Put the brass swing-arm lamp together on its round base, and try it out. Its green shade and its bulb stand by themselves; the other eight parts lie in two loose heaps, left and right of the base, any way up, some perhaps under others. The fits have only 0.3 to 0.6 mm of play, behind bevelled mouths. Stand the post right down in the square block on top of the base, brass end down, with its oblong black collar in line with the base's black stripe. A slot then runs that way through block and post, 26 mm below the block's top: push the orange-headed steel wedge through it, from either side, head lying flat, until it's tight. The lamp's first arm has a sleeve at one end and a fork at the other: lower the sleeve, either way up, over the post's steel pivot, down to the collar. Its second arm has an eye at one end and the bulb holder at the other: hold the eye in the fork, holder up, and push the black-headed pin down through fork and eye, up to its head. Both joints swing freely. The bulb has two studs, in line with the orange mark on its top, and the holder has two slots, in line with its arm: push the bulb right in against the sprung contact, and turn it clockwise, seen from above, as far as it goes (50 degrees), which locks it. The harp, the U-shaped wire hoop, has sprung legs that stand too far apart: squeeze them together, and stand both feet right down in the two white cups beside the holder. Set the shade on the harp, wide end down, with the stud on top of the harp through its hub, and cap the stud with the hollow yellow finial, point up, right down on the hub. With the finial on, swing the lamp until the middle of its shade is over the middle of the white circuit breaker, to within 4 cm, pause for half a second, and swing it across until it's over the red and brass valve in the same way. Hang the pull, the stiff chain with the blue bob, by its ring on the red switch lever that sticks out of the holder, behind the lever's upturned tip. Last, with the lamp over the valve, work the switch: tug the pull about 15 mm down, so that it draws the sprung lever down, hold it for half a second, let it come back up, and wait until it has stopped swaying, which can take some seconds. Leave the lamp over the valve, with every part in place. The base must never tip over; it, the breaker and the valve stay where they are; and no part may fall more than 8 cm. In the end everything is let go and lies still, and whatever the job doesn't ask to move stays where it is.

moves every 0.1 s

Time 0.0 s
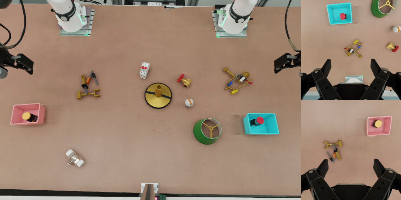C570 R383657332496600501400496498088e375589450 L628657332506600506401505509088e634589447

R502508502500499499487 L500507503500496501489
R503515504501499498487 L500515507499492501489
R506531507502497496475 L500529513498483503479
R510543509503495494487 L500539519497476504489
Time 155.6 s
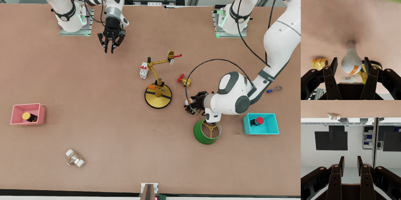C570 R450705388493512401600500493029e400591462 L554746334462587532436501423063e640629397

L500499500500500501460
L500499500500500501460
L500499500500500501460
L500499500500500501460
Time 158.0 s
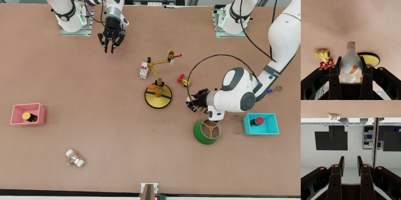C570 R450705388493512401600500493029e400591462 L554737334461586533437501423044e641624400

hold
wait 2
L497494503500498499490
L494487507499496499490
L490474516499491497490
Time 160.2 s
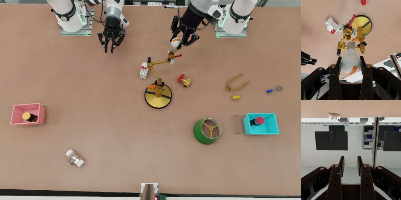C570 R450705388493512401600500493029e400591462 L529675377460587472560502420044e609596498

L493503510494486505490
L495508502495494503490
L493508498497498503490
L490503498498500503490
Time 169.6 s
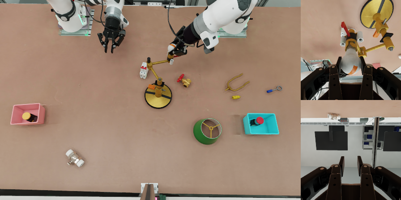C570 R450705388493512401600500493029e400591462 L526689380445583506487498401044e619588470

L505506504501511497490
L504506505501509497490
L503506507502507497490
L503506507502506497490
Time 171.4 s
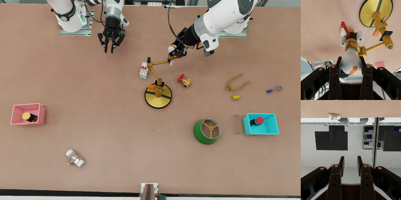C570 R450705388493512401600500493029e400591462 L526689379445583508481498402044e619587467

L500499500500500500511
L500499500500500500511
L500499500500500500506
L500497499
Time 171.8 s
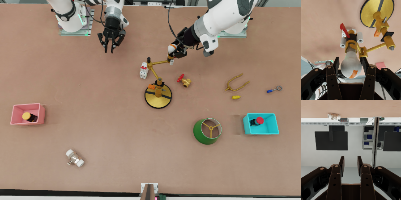C570 R450705388493512401600500493029e400591462 L526690379445583509481498402055e619587467

L500496498
L500496498
L500496497
L500496497
L500496497
L501497498
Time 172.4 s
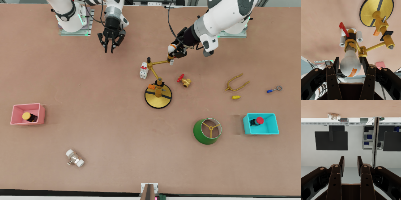C570 R450705388493512401600500493029e400591462 L526689379445583509481498402055e620587467

L505492499
L510486499
L522477498500499498500
L533470498501498497500
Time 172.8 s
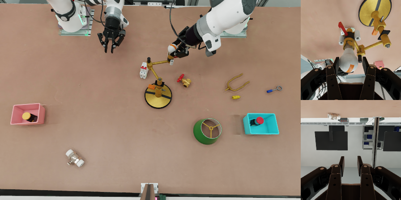C570 R450705388493512401600500493029e400591462 L528686377444583509482498402055e620587469

L557476496502494493506
L576487495503490489506
L591506495504486485512
L598523495505483483506
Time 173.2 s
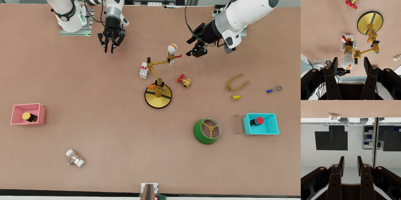C570 R450705388493512401600500493029e400591462 L547680373449586507489502401064e619588477

L598537497506482482512
L596544498506482482506
L593549499506482482512
L591551497505481483507
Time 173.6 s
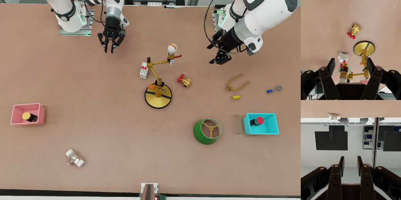C570 R450705388493512401600500493029e400591462 L573691371460592504507507400077e618588480

L588554496504481483513
L586557496504481483507e500498483
L582561496504481483507e504497474
L577565496504481484500
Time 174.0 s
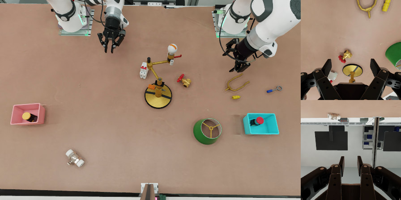C570 R450705388493512401600500493029e400591462 L598706368475597499527506404087e618588476

L571570495504481486500
L567574495503482487500
L557574495503484489500
L547572496503486491500
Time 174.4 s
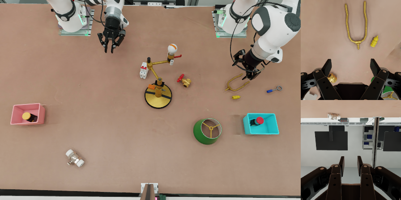C570 R450705388493512401600500493029e400591462 L619726366490599496544501410087e623587462

L532564496503489495500
L521557496502491498500
L509549496501494500500
L502542498501496501500
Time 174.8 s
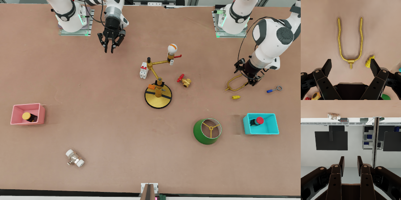C570 R450705388493512401600500493029e400591462 L628741365496600497551499414087e638589445

L498535499
L495528498
L493521497
L492517496
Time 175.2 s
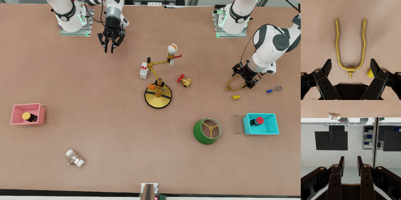C570 R450705388493512401600500493029e400591462 L628750366495600498553501415087e646593436

L493511497
L494507497
L495504498
L496502499
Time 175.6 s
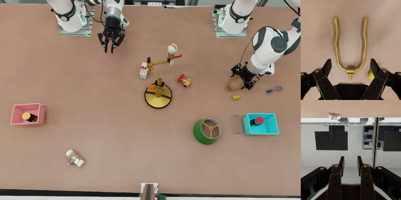C570 R450705388493512401600500493029e400591462 L628752365495600498553501415087e647594433

L496502499
L496502499
L496502499
L497502500
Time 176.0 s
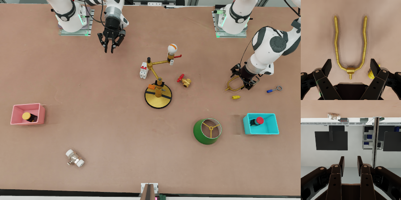C570 R450705388493512401600500493029e400591462 L627752365495600498553501415087e647594433

L498501500
hold
hold
hold
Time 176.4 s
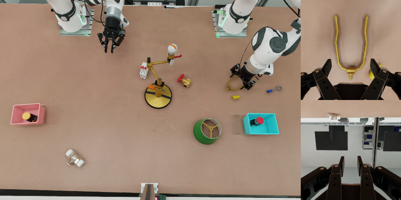C570 R450705388493512401600500493029e400591462 L627752365495600498553501415087e647595433

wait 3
L500503500
L500506500
L500510500
L500512499
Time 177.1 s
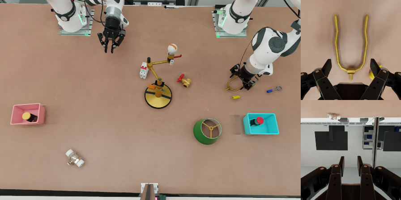C570 R450705388493512401600500493029e400591462 L627753365495600497553500415087e648595432

L500514499
L499514499
L499513499
L499512498
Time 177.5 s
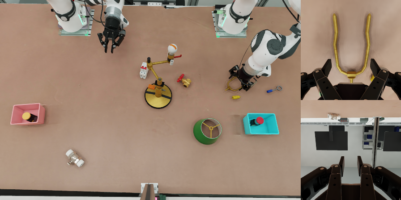C570 R450705388493512401600500493029e400591462 L626757365494600498553501415087e649597429

L500508498
L501505498
L501502499
L502501499
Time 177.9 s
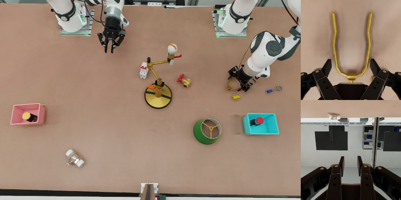C570 R450705388493512401600500493029e400591462 L626758365494600498553501415087e649598427

L502501499
L502501500
hold
hold
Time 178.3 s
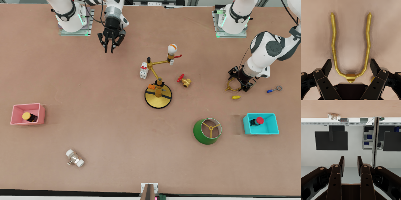C570 R450705388493512401600500493029e400591462 L627758365495600498553501415087e649598427

hold
L500500500499500500493
L500500500499500500493
L500500501500500500493
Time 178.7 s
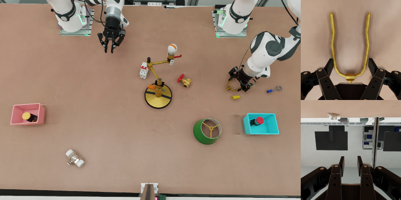C570 R450705388493512401600500493029e400591462 L627758364495600497553500415080e649598426

hold
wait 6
L500500501500500500494
L500499501500500500494
L500499500500500500494
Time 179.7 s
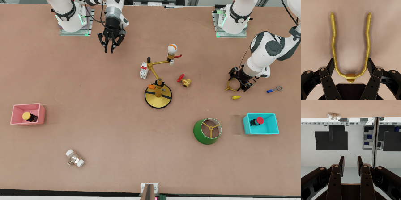C570 R450705388493512401600500493029e400591462 L627759365495600497553500415074e649598426

hold
hold
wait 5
L501499500500500500460
L501499500500500500460
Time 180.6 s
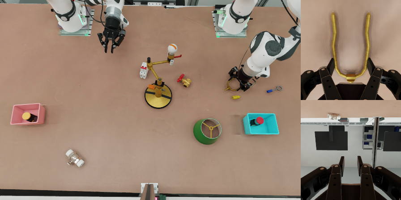C570 R450705388493512401600500493029e400591462 L626759365495600497553500415072e649598426

L501499500500500500460
L501500500500500500460
L501499500500500500460
L501499500500500500460
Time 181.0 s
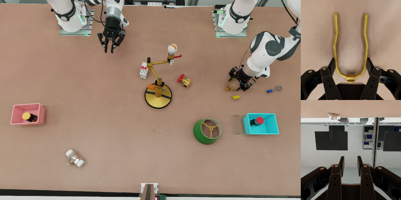C570 R450705388493512401600500493029e400591462 L626759365495600497553500415070e649598427

hold
hold
hold
hold
L500496500
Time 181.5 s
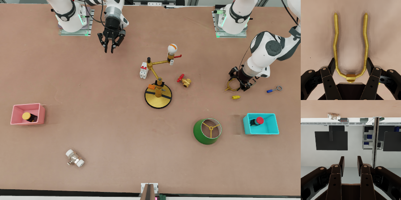C570 R450705388493512401600500493029e400591462 L626758365495600497553501415070e649598427

L500492500
L501485500
L503478500
L504474500
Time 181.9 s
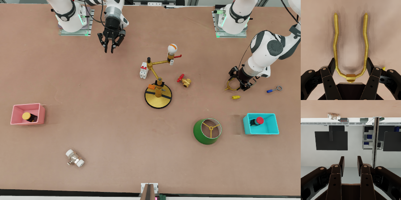C570 R450705388493512401600500493029e400591462 L625756364493600498553502415070e649597429

L505472501
L506479502
L505486503
L505493502
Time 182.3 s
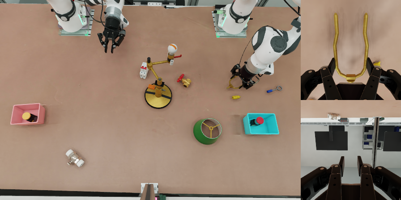C570 R450705388493512401600500493029e400591462 L626750365494600498553501415070e647594434

L503496501
L502498500
L501498499
L501497498
